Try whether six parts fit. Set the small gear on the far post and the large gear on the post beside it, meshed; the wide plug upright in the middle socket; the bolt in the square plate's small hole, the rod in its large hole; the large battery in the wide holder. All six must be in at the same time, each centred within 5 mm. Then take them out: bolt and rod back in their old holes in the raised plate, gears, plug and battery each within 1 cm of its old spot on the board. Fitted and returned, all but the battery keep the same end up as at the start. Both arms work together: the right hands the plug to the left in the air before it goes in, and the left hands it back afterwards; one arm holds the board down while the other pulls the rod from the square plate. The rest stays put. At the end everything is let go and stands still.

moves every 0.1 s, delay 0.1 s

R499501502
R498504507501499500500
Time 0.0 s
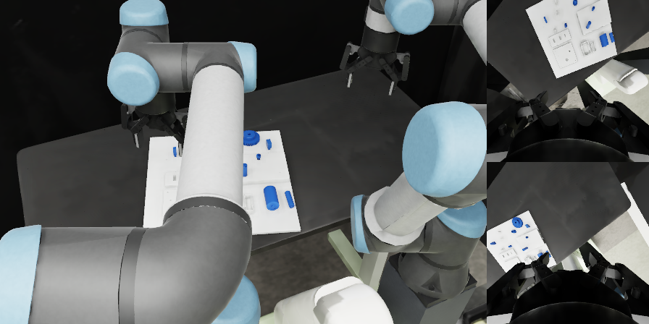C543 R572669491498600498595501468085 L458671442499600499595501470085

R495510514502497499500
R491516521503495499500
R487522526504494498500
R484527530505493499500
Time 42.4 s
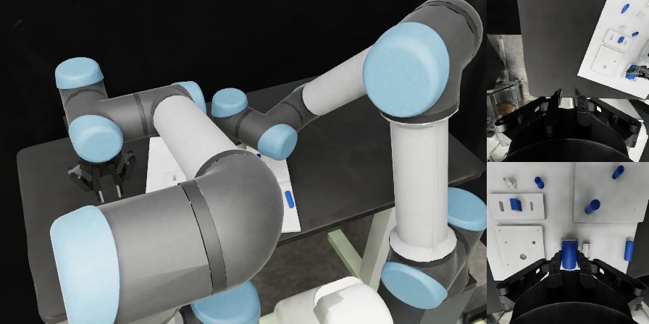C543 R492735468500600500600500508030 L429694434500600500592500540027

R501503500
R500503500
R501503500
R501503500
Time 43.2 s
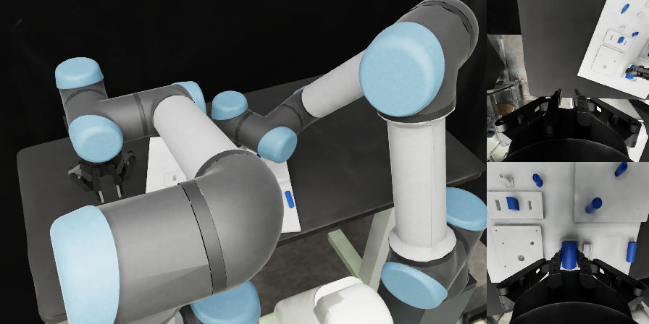C543 R492736468500600500600500508030 L429694434500600500592500540027

hold
R500500500500499500516
R500500500500499500516
R500500500500500500516
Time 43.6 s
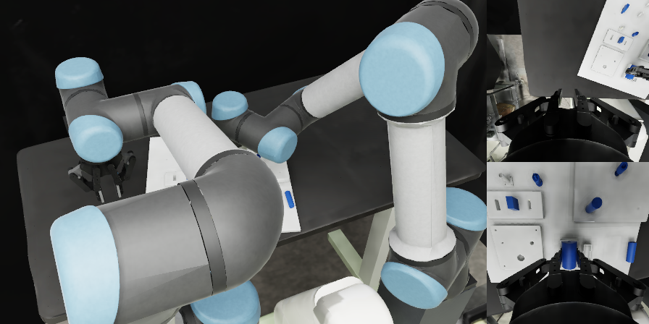C543 R492736468500600500600500508032 L429694434500600500592500540027

R500500500500500500511
hold
hold
hold
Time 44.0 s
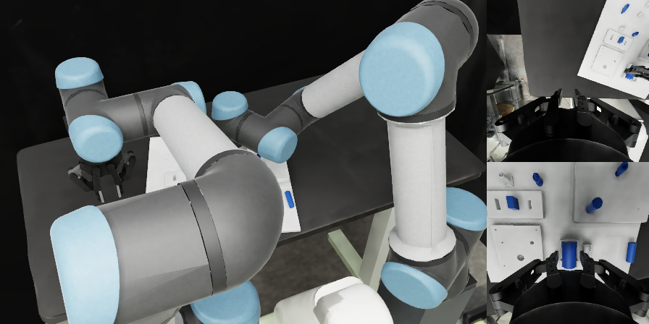C543 R492736468500600500600500508046 L429694434500600500592500540027

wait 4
R500499500
R499498500
R499496500
R499495501
R499492501
R498490501
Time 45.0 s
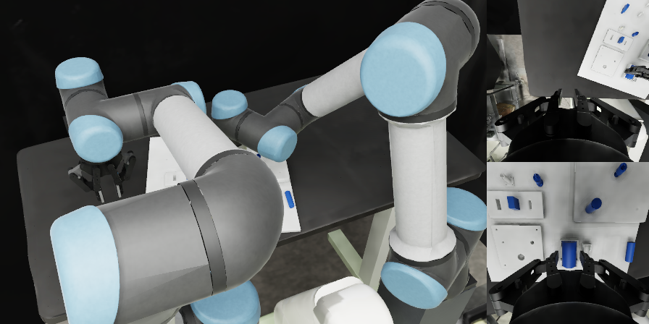C543 R492735468501600500600499508046 L429694434500600500592500540027

R498486501
R498484501
R501480504500500500485
R503479506500500500485
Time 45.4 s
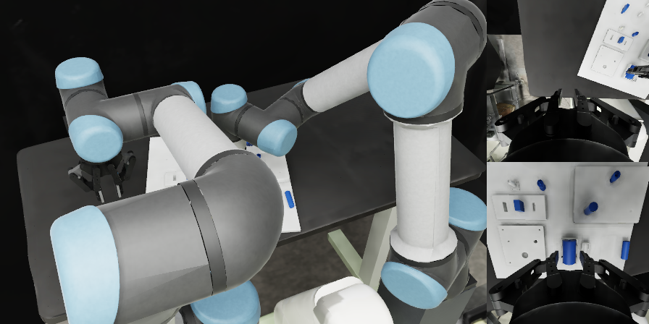C543 R492731468501600500600499508046 L429694434500600500592500540027

R505480512500500501485
R505482516
R503488513
R501493506
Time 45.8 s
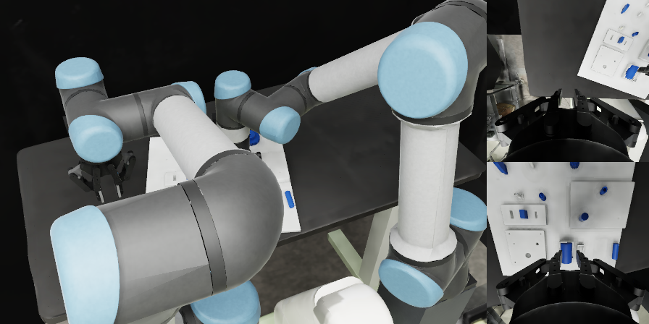C543 R494725472500600500600500508031 L429694434500600500592500540027

R499498501
R499498501
hold
hold
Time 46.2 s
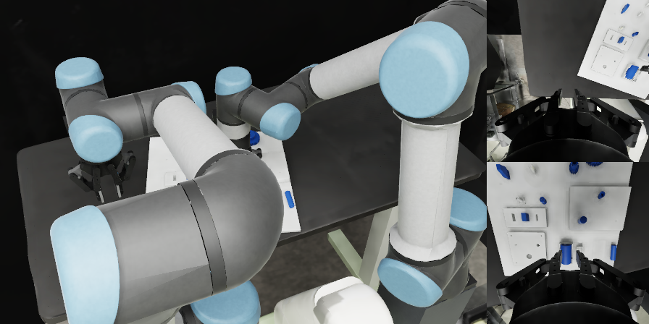C543 R494724473500600500600500508031 L429694434500600500592500540027

hold
R505500521
R517500558
R524501574500501500500
R518501549
R507502515
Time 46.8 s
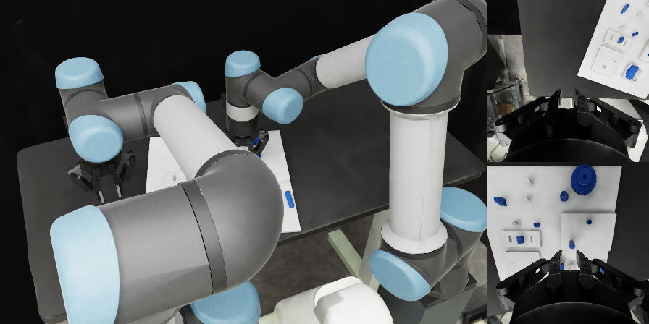C543 R500724491500600500600500508031 L429694434500600500592500540027

hold
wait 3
R500504499
R500507500
R500508500
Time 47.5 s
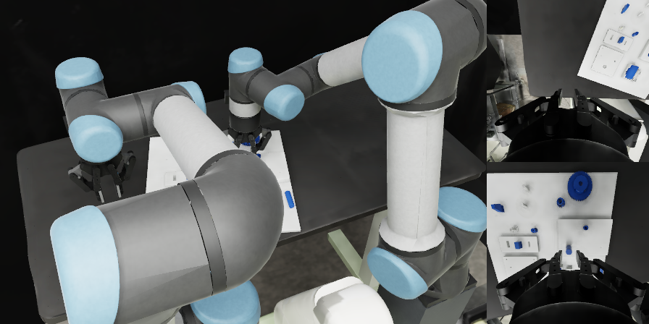C543 R500725493500600500600500507031 L429694434500600500592500540027

R500508499
R500507499
R500507499
R500506499
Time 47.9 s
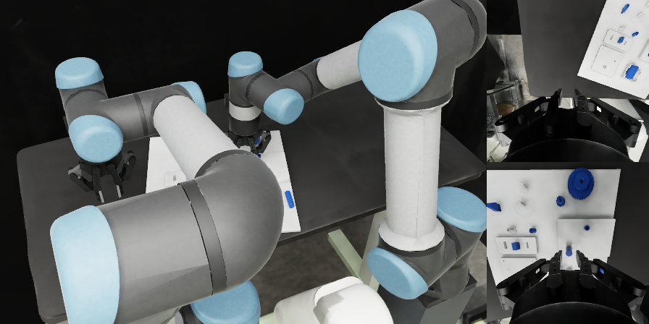C543 R500727493500600500600500507031 L429694434500600500592500540027

R500506499
R500505499
R500505499
R500504499
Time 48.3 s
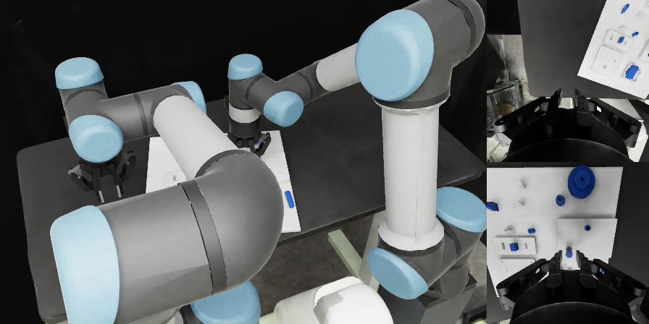C543 R500729493500600500600500507031 L429694434500600500592500540027

R500504499
R500504499
R500504499
R500504499
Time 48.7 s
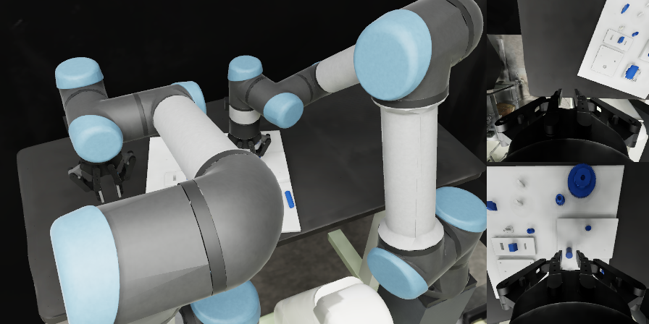C543 R500730493500600500600500507031 L429694434500600500592500540027

R500504499
R500505499
R500504499
R500504499
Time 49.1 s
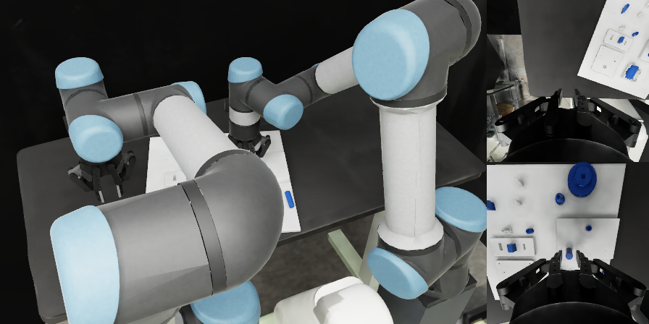C543 R500731493500600500600500507031 L429694434500600500592500540027

R501504499
R500504499
R500503499
hold
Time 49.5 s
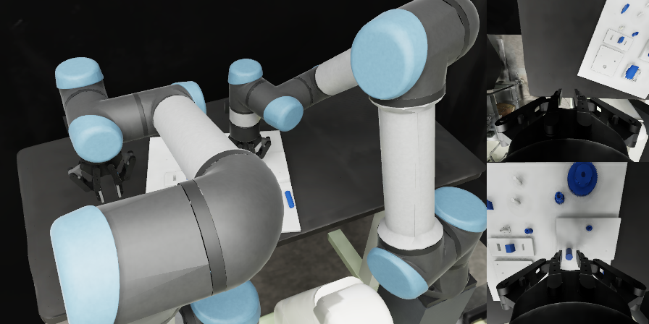C543 R500732493500600500600500507031 L429694434500600500592500540027

hold
hold
R500500499500500500469
R500500499500500500469
R500499500500500500469
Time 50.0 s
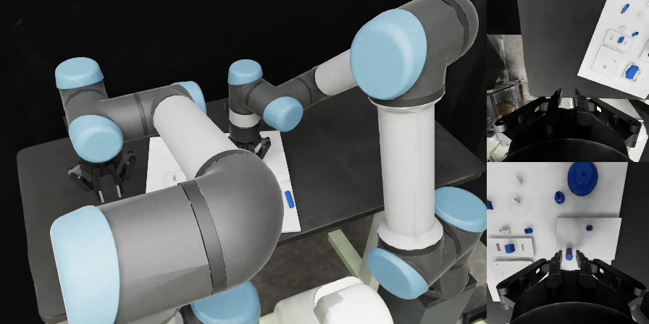C543 R500732493500600500600500507023 L429694434500600500592500540027

R500498501500500500484
R499496501500500500485
R499494501500500500485
R499491501500500500485
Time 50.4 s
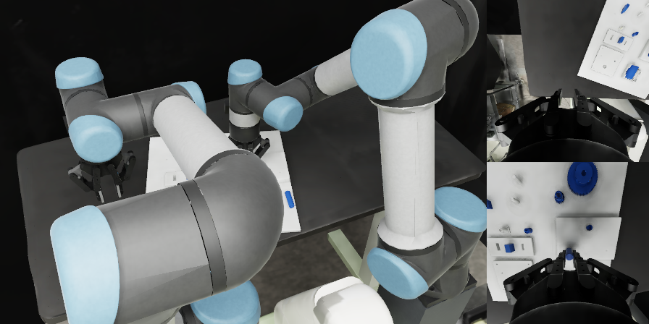C543 R500732493500600500600500507015 L429694434500600500592500540027

R499489501
R498485502
R498482502
R497479498
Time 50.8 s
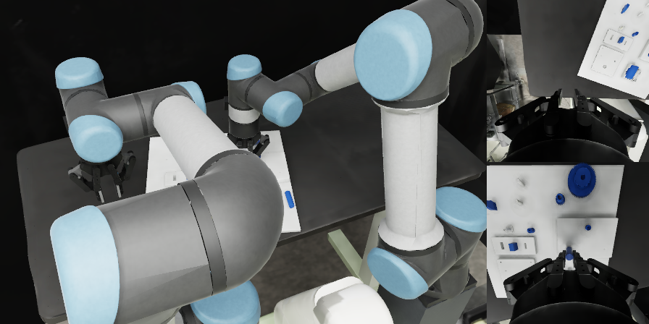C543 R500728493500600499600500507015 L429694434500600500592500540027

R496479494
R490480491
R487481490500500499490
R489487493
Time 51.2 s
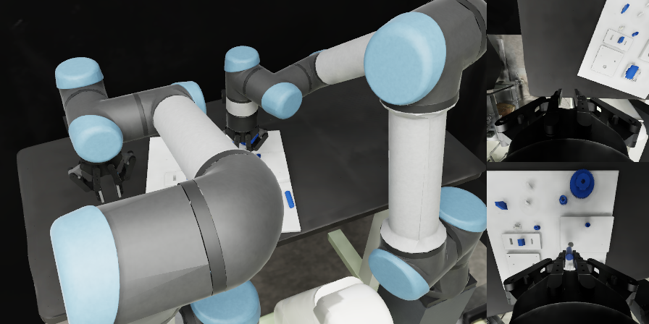C543 R498722491500600499600500507015 L429694434500600500592500540027

R495493497
R499498501
R499498501
R499498501
R499498501
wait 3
R490501494
R463506478499500498490
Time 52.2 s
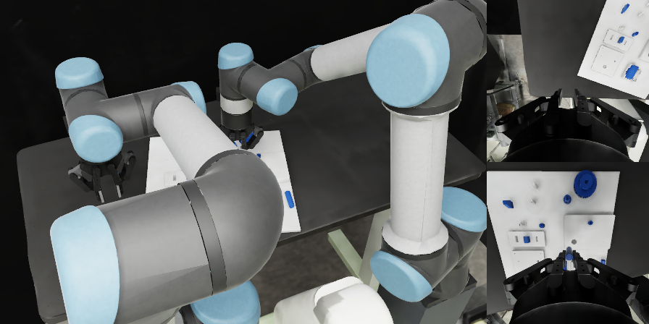C543 R496720489501600499600499507015 L429694434500600500592500540027

R432514455498500496490
R414522436497500495490
R421525429498500495490
R445520444499500496490
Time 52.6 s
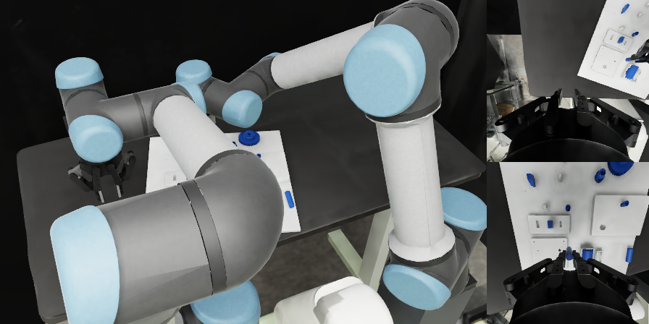C543 R473724473505600497600495508015 L429694434500600500592500540027

R475511471
R494504492
R501502500
R501502500
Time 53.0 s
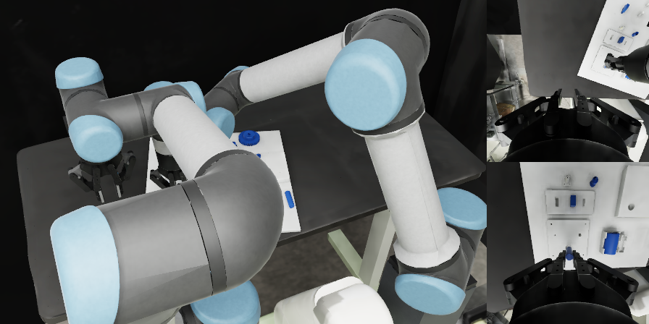C543 R462728463508600497599492508015 L429694434500600500592500540027

R501502500
R501502500
R501502500
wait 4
R500502500
R500503500
R500502500
R500502500
R500502500
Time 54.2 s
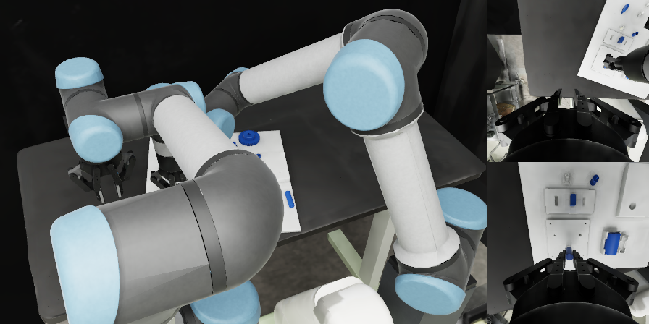C543 R463729462508600497599492508015 L429694434500600500592500540027

R500502500
R500502500
hold
R500502500
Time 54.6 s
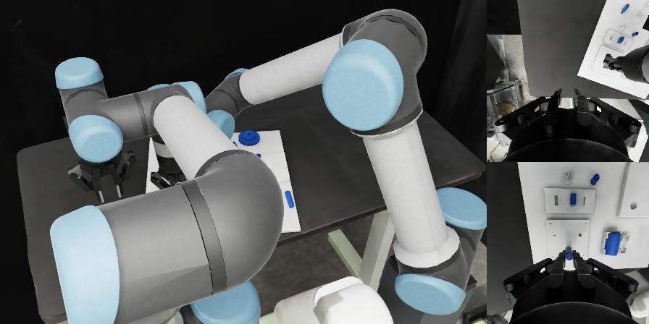C543 R463729462508600497599492508015 L429694434500600500592500540027

hold
R500502500
R499502500
R500502500500500501490
R500501500500500502490
